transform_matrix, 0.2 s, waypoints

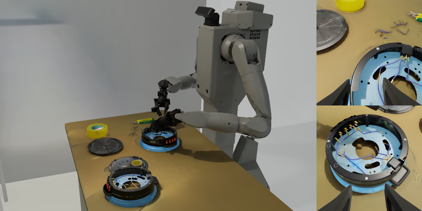R 386 -72 141, 36 71 -61, 89 -46 -2, 42. L 506 104 128, 42 -72 -56, -86 -52 2, 42. Camera 1059 1696 882, -33 -88 -34, -94 35 0
right matrix: 0.295 0.886 0.356 0.386 0.534 -0.463 0.707 -0.072 0.792 -0.019 -0.610 0.141; gripper: 0.042
left matrix: 0.301 -0.857 0.418 0.506 -0.470 -0.515 -0.717 0.104 0.830 0.019 -0.558 0.128; gripper: 0.042

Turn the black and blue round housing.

right matrix: 0.112 0.988 0.102 0.364 0.696 -0.152 0.702 -0.032 0.709 -0.008 -0.705 0.131; gripper: 0.041
left matrix: 0.143 -0.976 0.162 0.528 -0.622 -0.216 -0.752 0.080 0.770 0.006 -0.639 0.123; gripper: 0.041
